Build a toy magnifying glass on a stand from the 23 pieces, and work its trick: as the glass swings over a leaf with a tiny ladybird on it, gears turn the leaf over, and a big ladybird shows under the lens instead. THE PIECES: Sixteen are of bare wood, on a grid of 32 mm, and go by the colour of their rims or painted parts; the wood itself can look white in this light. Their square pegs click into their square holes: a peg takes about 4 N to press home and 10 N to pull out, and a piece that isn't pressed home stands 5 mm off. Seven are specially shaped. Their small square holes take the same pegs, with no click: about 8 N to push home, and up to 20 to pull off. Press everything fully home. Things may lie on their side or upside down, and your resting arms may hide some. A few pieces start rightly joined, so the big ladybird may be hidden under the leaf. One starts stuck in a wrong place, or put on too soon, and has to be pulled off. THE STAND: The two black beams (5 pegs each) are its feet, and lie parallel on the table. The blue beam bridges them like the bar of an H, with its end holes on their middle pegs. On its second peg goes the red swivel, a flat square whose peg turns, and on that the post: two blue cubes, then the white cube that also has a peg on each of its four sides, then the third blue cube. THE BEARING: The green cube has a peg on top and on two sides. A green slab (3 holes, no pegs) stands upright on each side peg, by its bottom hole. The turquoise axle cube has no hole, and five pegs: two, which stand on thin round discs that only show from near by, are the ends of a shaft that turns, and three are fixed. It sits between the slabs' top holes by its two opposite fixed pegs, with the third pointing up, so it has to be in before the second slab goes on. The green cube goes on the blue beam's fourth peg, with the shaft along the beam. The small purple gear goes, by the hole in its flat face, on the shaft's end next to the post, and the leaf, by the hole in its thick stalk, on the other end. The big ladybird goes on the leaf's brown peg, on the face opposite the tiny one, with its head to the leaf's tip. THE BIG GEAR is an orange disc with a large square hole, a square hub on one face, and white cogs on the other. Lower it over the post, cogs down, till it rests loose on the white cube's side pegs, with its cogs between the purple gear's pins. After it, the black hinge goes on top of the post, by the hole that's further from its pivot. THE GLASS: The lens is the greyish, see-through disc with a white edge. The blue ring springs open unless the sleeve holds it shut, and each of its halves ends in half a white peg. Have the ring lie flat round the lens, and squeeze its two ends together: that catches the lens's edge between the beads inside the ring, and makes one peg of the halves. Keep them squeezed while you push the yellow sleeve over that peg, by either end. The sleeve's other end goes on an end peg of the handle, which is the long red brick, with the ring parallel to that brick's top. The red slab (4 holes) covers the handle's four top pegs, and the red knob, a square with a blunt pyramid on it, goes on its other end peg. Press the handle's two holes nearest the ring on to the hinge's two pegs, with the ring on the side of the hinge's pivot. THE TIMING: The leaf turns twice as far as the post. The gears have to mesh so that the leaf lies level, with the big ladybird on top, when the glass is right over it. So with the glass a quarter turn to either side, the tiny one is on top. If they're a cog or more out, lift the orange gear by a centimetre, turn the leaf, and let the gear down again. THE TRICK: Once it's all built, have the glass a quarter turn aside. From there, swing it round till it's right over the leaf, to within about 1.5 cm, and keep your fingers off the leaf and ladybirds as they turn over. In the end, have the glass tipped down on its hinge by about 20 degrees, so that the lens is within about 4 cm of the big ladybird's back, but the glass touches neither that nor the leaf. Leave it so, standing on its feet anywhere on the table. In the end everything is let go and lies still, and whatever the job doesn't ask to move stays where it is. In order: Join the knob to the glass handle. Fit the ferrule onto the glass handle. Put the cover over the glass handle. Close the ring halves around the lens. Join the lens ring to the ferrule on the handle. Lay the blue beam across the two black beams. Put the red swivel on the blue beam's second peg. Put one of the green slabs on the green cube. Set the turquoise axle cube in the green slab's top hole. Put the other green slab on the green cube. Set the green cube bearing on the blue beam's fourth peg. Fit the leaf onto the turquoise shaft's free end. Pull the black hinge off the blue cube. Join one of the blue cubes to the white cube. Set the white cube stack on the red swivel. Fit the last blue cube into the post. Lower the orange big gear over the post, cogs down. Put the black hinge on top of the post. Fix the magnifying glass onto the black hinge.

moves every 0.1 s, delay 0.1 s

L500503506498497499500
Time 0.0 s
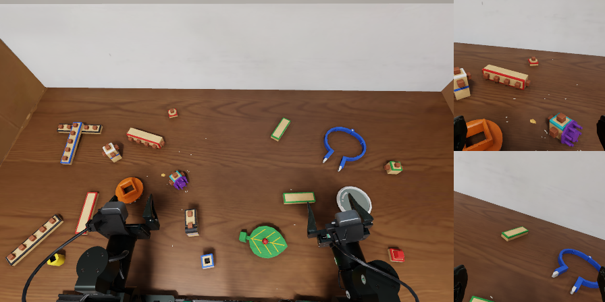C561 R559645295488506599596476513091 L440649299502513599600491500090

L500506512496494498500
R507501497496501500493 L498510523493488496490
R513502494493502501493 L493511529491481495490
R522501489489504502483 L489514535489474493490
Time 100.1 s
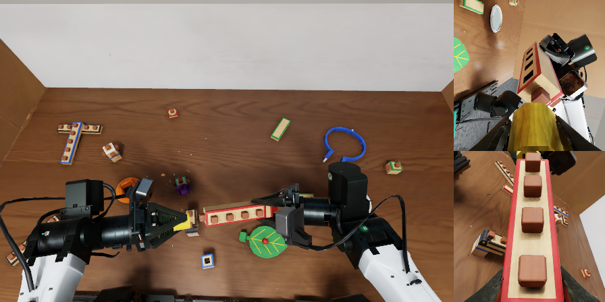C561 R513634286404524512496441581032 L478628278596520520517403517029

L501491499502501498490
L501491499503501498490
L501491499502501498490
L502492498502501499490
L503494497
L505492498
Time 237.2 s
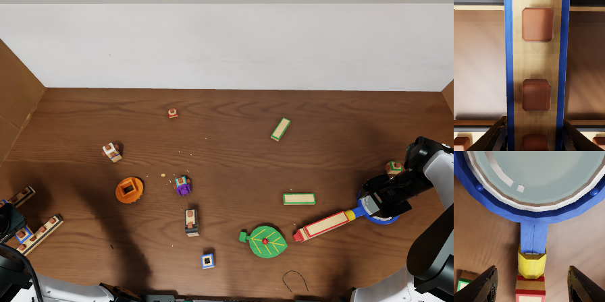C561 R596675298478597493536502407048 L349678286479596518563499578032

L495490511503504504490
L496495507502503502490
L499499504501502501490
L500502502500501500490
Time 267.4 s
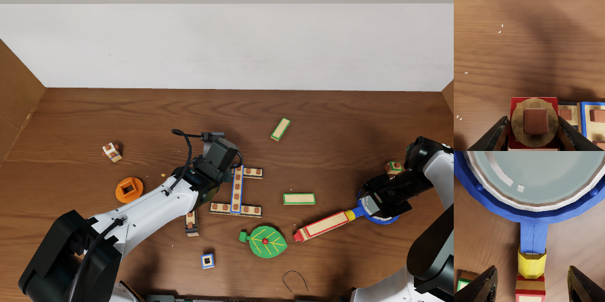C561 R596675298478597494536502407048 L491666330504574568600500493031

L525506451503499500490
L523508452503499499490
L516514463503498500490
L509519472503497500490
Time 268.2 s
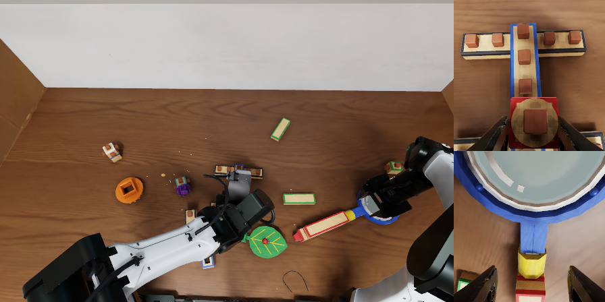C561 R596675298478597494536502407048 L506671308511572568599498486031

L494507500502496501490
L494507500502497501490
L494507500502497502490
L493507499501497502490
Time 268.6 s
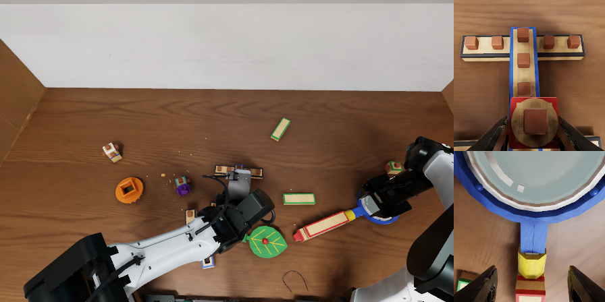C561 R596675298478597494536502407048 L506671309511571569599497487031

L493507499501497502490
L493507499501497502490
L493507499501497502490
L494507499501497502490
L493507499501497502490
L495506499501497502490
L496505499
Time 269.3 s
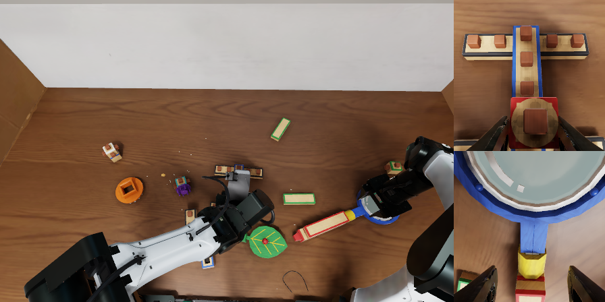C561 R596675298478597494536502407048 L506672309510571569599497488031

L496505499
L497504499
L497504499
L497504499
L497504499
L497504499
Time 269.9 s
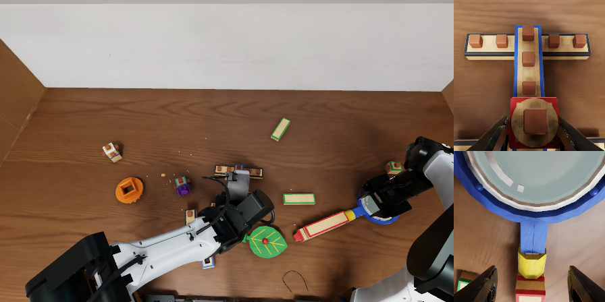C561 R596675298478597494536502407048 L505672309509571570599498489031

L497504499
L498502499
hold
hold
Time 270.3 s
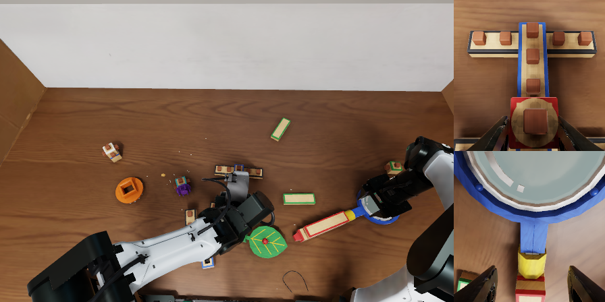C561 R596675298478597494536502407048 L505673308508571570600499490031

hold
L503498505500501499490
L505496509500501498490
L506497509
L508497508500502497490
L506498505500502498490
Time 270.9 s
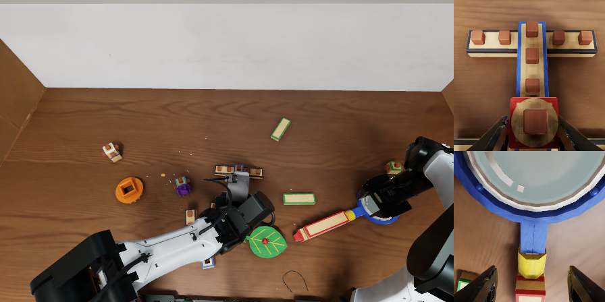C561 R596675298478597494536502407048 L505674309508571570600499490031

L504500502
L501503500
L500505498499501501490
L497509496498501502490
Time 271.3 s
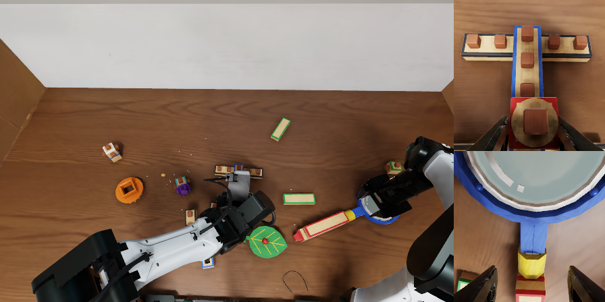C561 R596675298478597494536502407048 L506674309509570571599497490031

L497507497
L497506498
L499505499
L500504500
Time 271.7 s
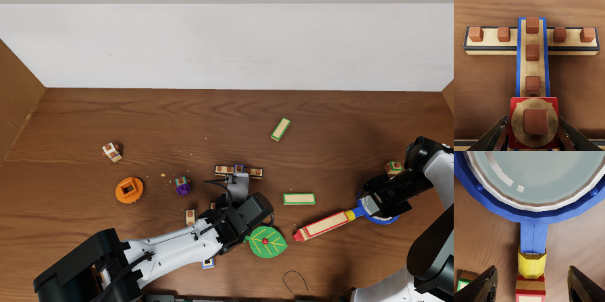C561 R596675298478597494536502407048 L505676309508571570600499490031

L500504500
L500502500
hold
hold
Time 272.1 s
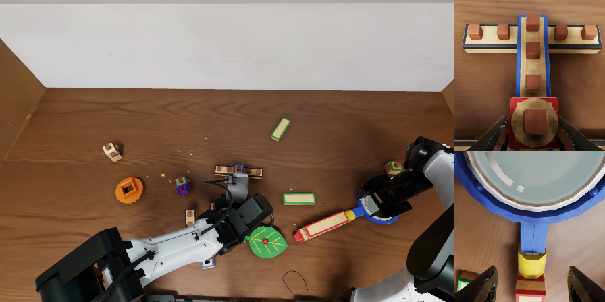C561 R596675298478597494536502407048 L505676309508571570600499490031

hold
L501502500
L501504500
L501504500
L500504499
L500503500
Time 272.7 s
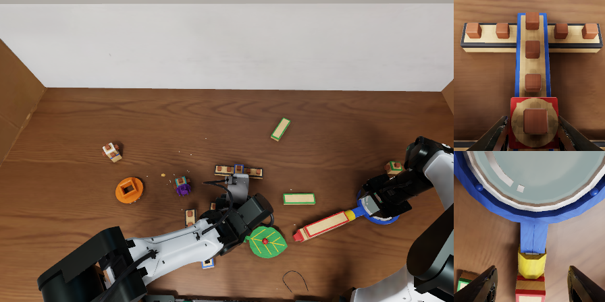C561 R596675298478597494536502407048 L505677309508571570600499490031

L501503500
L501503500
L500504499
L500504499
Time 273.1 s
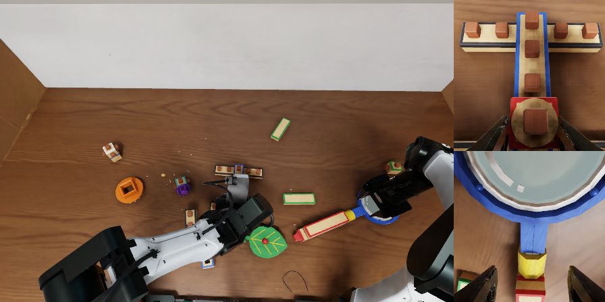C561 R596675298478597494536502407048 L505677309508571570600498490031

L500504499
L499504499
L499504499
L499504499
L499504498
L499504498
L499504499
L499504499
L499504498
L499504498
L499504498
L499504498
L503490503500501499490
L506475507501501496490
L507472507502501495490
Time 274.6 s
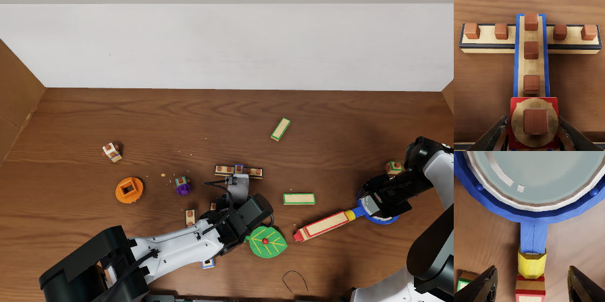C561 R596675298478597494536502407048 L505677309508571570600499490031

L511469508503502494490
L512469509504502493490
L511471509504502493490
L508480506502501495490
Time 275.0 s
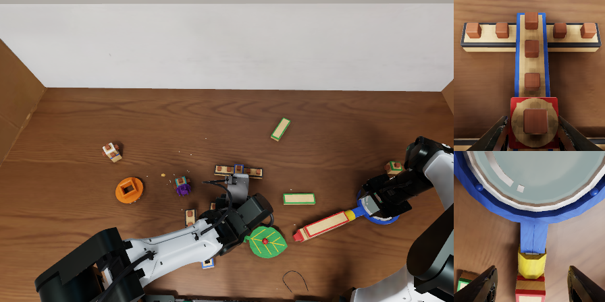C561 R596675298478597494536502407048 L505676308508571570599499489031

L505487504502501497490
L503491503501500498490
L502495501501500499490
L501498500500500500490
L500500499
L499501500
L499502500
L500502500
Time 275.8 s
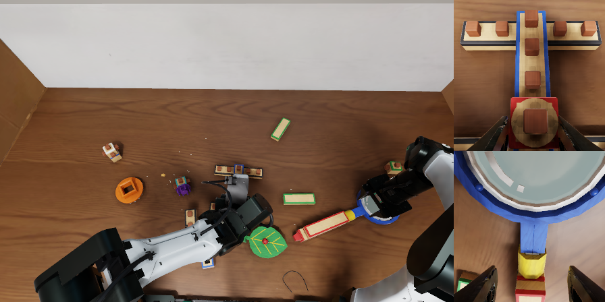C561 R596675298478597494536502407048 L504677308508572569599499489031

hold
L500501501
hold
hold
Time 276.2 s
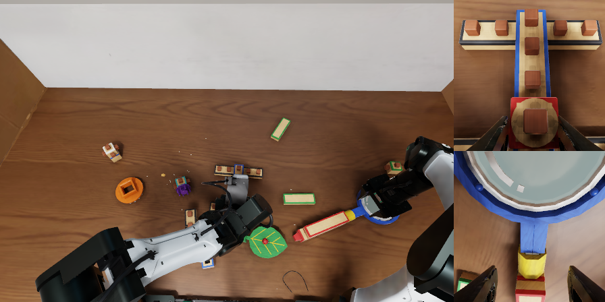C561 R596675298478597494536502407048 L505677308509571570599498489031

L499502500
L500502499
L499503499
L500504499
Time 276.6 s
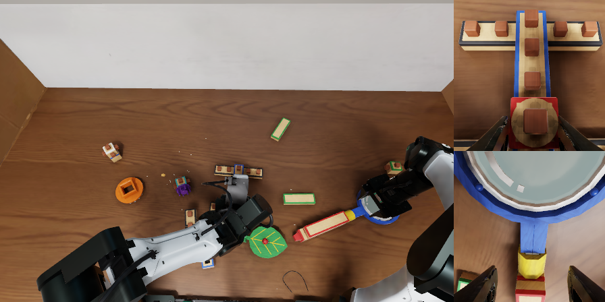C561 R596675298478597494536502407048 L505678308508571570599499490031

hold
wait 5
L496512494496501503490
L491525488492502506490
L490527487492502506490
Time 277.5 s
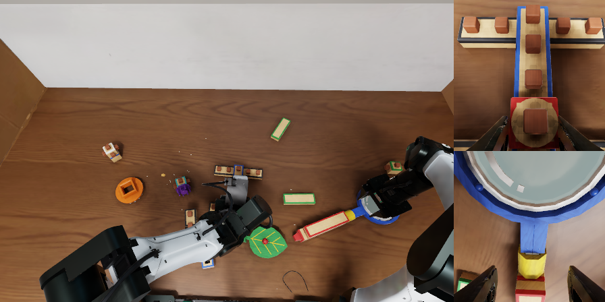C561 R596675298478597494536502407048 L504679308508572569599499490031

L485535479488503509490
L478542472484504512490
L474549467480505514490
L469556460477505516490
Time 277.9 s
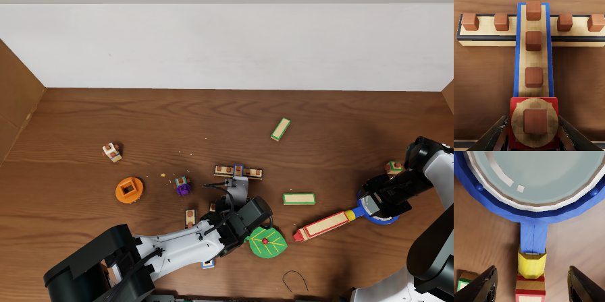C561 R596675298478597494536502407048 L504680308507571570600500490031

L470555461477505515490
L472553463478505514490
L472552463478505514490
L482537475485504509490
L492521487492503505490
L497510495497502502490
L502499502501501499490
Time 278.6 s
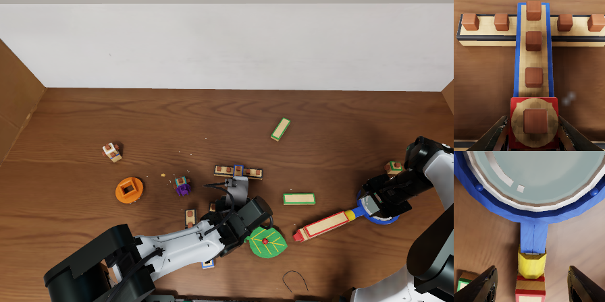C561 R596675298478597494536502407048 L504680308507571570600500490031

hold
hold
hold
hold
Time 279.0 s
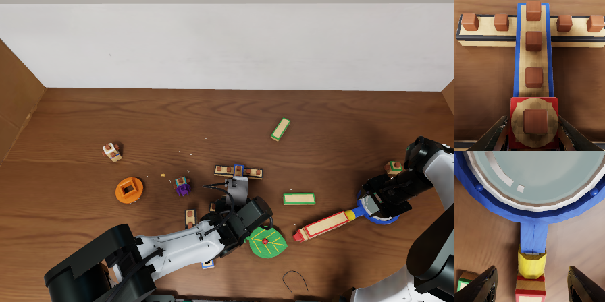C561 R596675298478597494536502407048 L504680308507571570600499490031

L500501500499501500526
L500501499499501500526
L500501499499501500521
hold
hold
